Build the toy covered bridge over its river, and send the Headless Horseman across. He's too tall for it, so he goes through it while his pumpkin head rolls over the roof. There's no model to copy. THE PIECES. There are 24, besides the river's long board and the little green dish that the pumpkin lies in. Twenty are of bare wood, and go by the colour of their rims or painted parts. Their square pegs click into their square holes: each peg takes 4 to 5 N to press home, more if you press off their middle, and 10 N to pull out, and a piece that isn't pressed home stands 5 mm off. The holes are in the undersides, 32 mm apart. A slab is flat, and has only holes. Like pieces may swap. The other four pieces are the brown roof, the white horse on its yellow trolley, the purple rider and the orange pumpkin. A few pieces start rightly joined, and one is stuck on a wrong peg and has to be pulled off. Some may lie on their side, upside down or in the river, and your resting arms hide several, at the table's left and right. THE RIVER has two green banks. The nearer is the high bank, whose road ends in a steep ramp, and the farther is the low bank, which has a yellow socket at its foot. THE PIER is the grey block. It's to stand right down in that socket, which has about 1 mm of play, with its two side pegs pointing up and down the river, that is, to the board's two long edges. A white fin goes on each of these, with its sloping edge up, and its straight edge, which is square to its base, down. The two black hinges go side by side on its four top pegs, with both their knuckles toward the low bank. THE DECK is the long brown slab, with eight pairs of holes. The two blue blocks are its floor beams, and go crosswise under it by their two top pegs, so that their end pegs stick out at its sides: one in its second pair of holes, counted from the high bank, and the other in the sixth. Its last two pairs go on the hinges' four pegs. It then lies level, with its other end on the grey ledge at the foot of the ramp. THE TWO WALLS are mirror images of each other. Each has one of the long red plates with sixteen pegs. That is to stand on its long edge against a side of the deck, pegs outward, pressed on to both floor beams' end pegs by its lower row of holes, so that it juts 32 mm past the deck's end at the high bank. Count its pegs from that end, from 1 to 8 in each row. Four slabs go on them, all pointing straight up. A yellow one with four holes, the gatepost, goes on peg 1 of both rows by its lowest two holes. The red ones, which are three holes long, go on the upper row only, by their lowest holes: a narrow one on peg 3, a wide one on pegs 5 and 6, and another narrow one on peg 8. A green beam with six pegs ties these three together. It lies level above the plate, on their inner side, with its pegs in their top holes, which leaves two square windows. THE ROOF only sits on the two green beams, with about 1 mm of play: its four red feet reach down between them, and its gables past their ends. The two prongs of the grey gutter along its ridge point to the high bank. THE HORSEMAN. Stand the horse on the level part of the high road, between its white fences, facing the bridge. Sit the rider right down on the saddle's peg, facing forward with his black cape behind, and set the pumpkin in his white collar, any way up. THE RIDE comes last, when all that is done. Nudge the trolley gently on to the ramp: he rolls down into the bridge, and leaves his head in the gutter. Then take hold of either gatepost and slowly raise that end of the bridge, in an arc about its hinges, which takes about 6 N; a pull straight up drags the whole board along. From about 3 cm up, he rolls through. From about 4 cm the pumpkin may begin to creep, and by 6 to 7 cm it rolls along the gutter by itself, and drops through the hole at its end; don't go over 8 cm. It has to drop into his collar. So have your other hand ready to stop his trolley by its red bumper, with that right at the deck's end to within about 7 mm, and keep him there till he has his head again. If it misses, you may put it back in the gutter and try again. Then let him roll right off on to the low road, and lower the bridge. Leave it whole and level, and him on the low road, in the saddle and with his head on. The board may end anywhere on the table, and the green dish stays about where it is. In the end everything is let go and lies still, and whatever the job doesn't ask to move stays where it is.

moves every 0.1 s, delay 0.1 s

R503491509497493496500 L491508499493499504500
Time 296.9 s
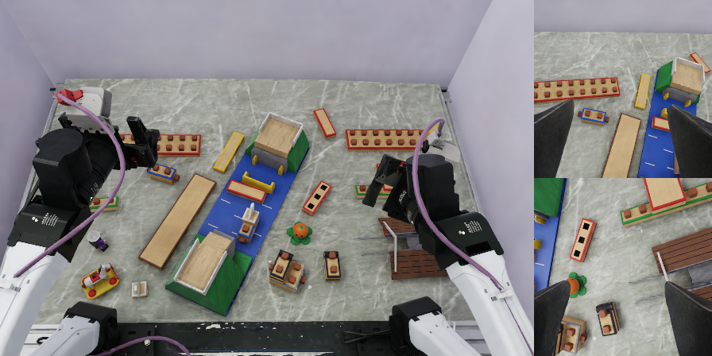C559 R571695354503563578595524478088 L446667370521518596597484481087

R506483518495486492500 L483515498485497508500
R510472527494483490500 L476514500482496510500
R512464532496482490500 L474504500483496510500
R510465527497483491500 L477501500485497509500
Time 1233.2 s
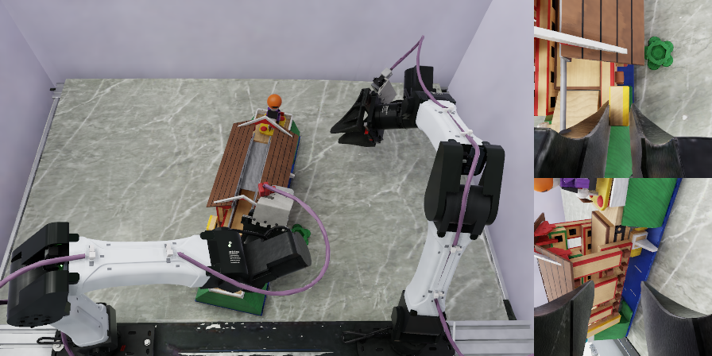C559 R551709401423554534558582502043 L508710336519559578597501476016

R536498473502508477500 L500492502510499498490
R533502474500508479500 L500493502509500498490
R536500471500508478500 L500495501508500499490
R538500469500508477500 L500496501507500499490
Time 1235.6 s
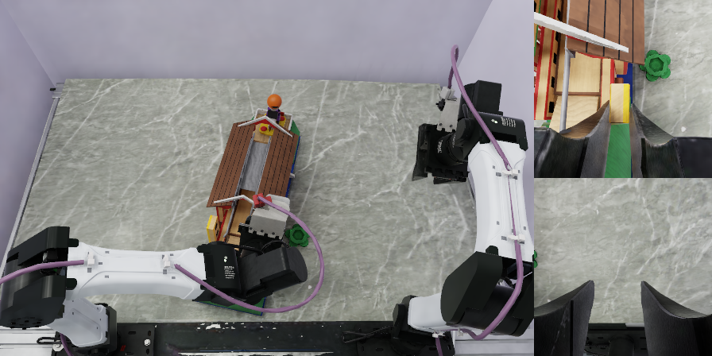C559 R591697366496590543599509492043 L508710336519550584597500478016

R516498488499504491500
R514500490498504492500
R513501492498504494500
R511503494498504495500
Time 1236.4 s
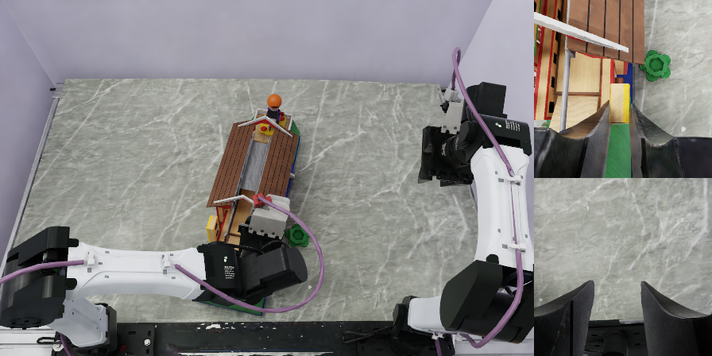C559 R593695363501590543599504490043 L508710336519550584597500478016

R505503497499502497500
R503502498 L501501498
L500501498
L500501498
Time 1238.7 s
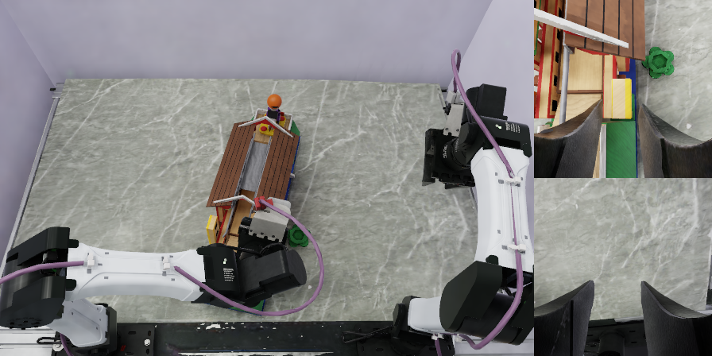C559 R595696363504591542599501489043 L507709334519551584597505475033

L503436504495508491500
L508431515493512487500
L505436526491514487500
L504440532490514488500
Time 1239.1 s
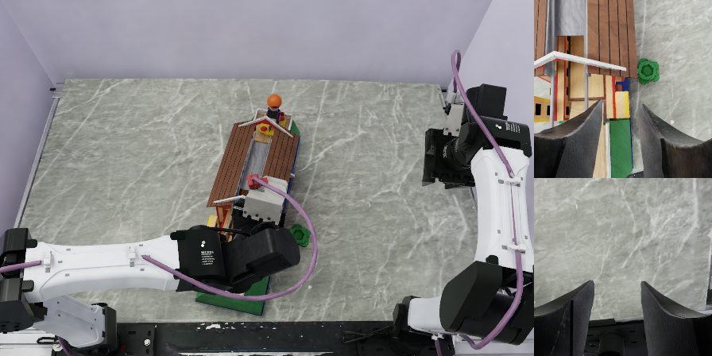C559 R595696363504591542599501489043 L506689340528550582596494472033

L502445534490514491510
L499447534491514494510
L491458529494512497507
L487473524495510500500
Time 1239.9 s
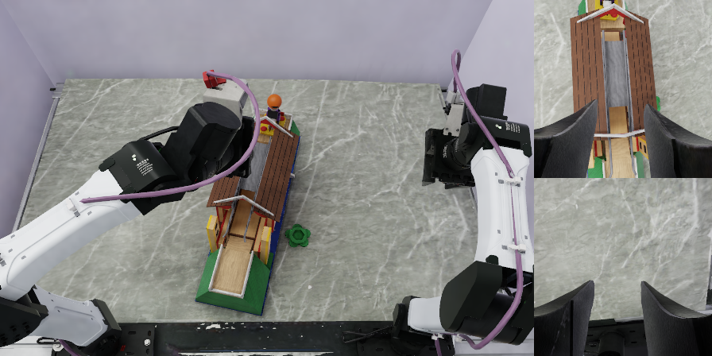C559 R595696363504591542599501489043 L494668362534553578594486468043

L470495509498501504500
L475493506
L473491501498501501500
L471493497497500501500
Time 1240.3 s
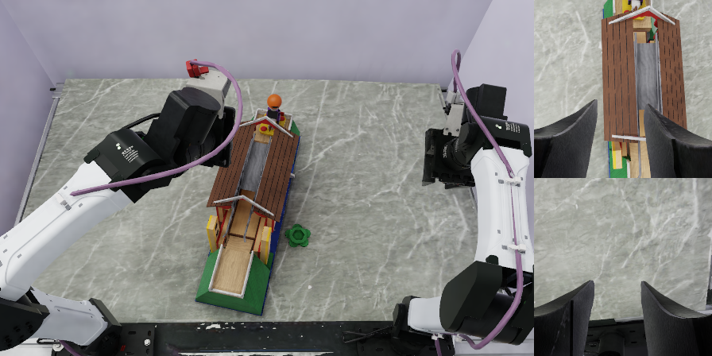C559 R595696363504591542599501489043 L483668366527556578596492473043

L464496496495499503500
L473497496496499502500
L473499493494499501500
L472501492493499501500
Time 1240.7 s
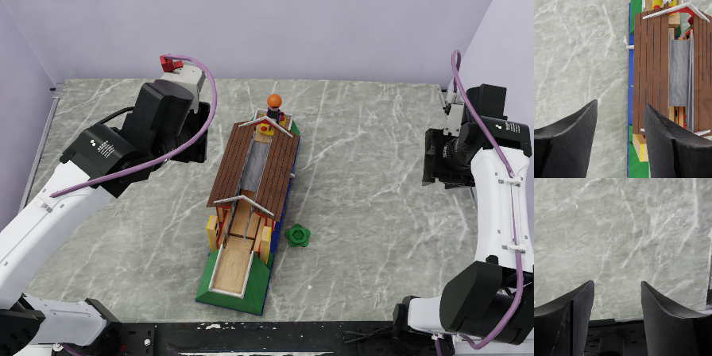C559 R595696363504591542599501489043 L472669367519560578598496479043

L465502492492498501500
L460503492492496500500
L462505489491497500500
L465507488491498499500
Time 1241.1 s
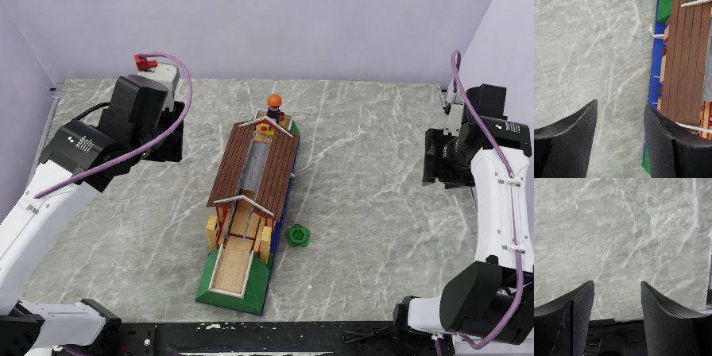C559 R595696363504591542599501488043 L458670366510565575599499488043

L466512488489498499500
L466516488488498498500
L468518488488498498500
L469520488488498497500
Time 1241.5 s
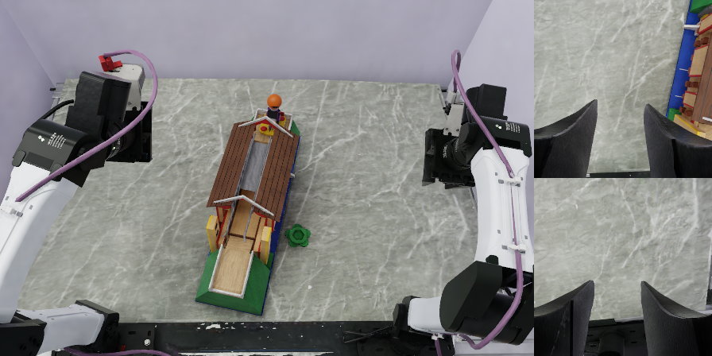C559 R595696363504591542599501488043 L443674364501572569600501498043

L470520488489498496500
L470520489489498496500
L471521489490498495500
L472521490490499495500
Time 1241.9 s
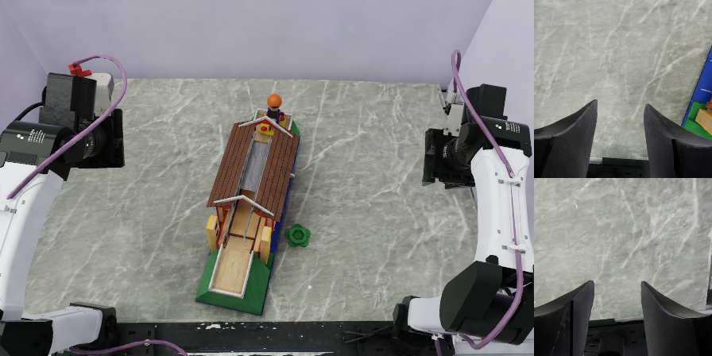C559 R595696363504591542599501488043 L429680362495579561600501507043

L473523490490499494500
L485516493493501494500
L486518494493501494500
L486520496492501495500
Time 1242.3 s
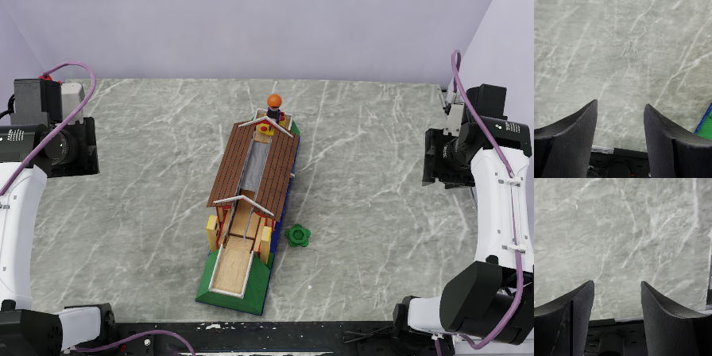C559 R595696363504591542599501488043 L418685358491583555599502514043

L482522496491500495500
L482521497492499495500
L488519497493500494500
L494516498495501494500
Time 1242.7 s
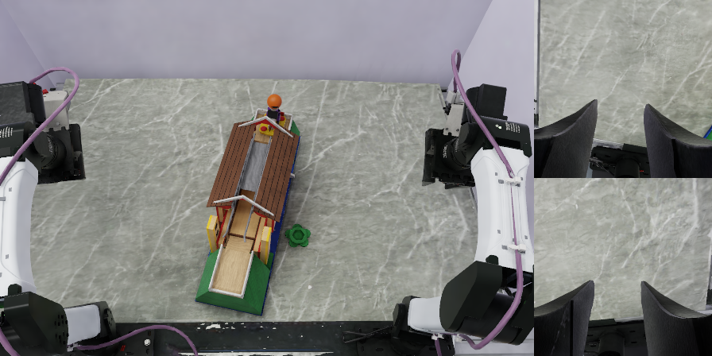C559 R595696363504591542599501488043 L410690356488587548598503519043

L497513499496501494500
L500512500496501494500
L501510501497501494500
L501510502497500494500
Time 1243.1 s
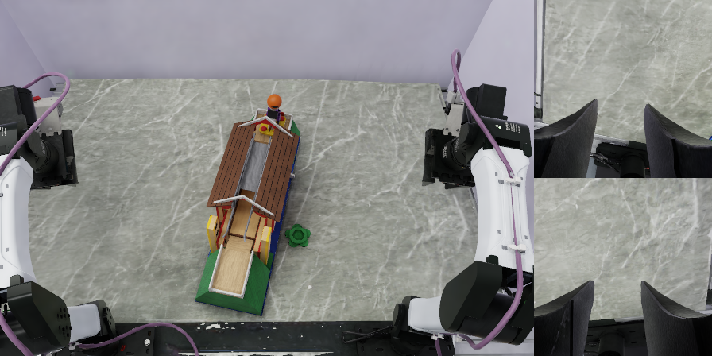C559 R595696363504591542599501488043 L407693355487589545598504520043

L501510501497500494500
L501510501497500493500
L502509501498500494500
L504507502499501494500
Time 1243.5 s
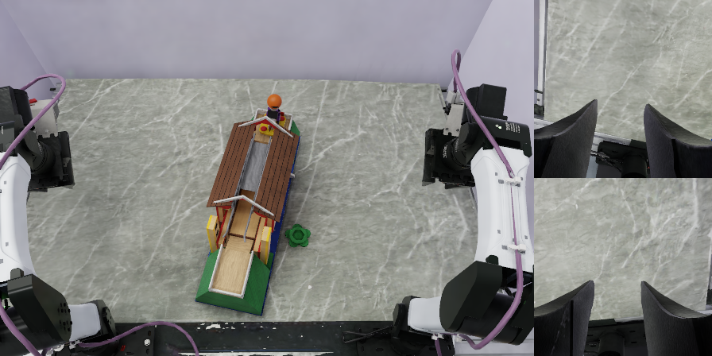C559 R595696363504591542599501488043 L404694355486590542597504523043

L507506503499502494500
L507504504500502494500
L507503504500502494500
L507503504500502494500
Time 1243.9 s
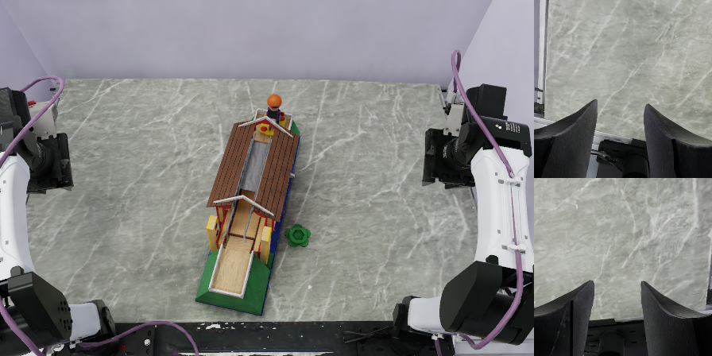C559 R595696363504591542599501488043 L404695354486590541597504522043

L508503504500502494500
L507503504500501494500
L506501503500501496500
L504499502
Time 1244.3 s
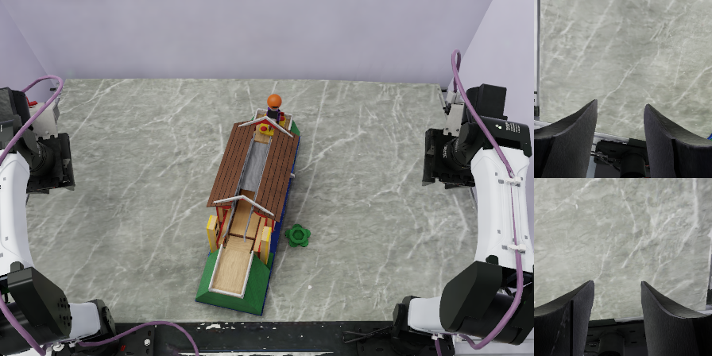C559 R595696363504591542599501488043 L405696355491591541598500521043

L502498501
L501498500
L500498500
L500498500
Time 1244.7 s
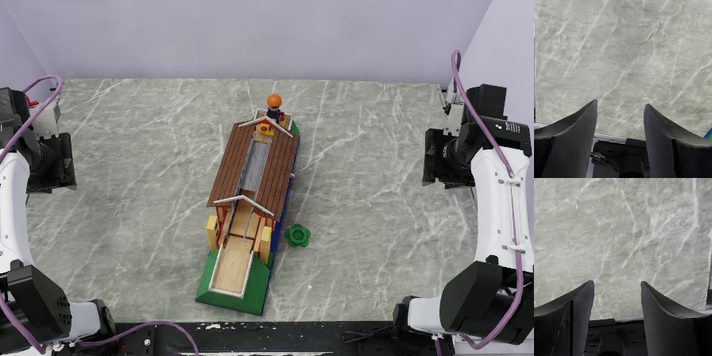C559 R595696363504591542599501488043 L406696355492591541598499520043

L500498500
L499498500
L499498500
L499498500
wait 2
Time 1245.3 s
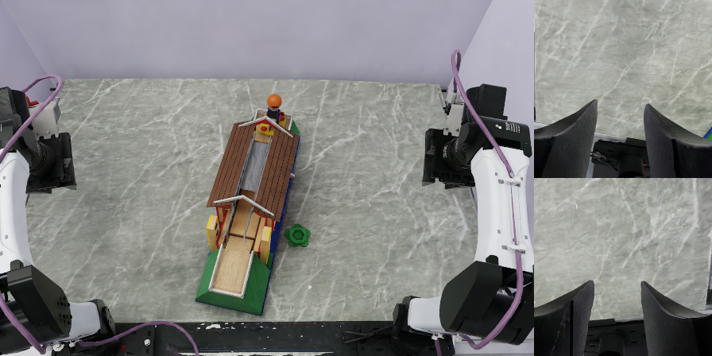C559 R595696363504591542599501488043 L406696355492591541598499521043

hold
hold
hold
hold
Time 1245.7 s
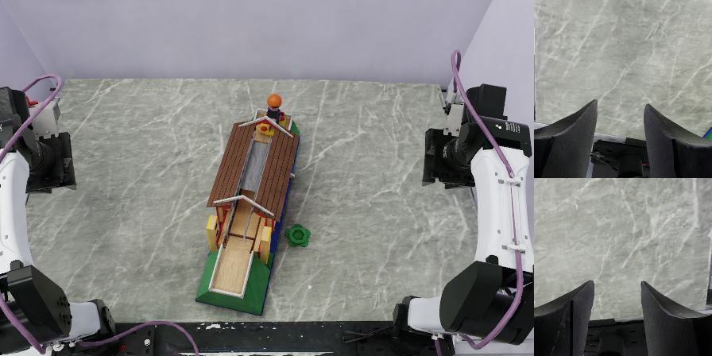C559 R595696363504591542599501488043 L406696355492591541598499521043

hold
hold
hold
hold
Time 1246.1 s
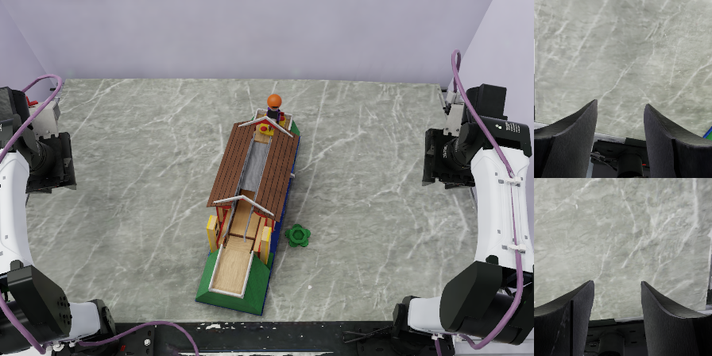C559 R595696363504591542599501488043 L406696355492591541598499521043

hold
hold
hold
hold
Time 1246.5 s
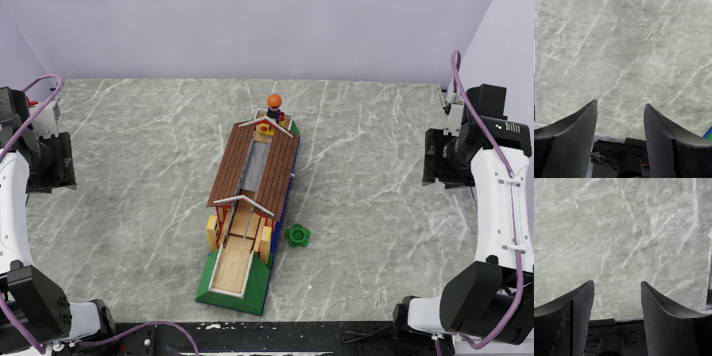C559 R595696363504591542599501488043 L406696355492591541598499521043

done
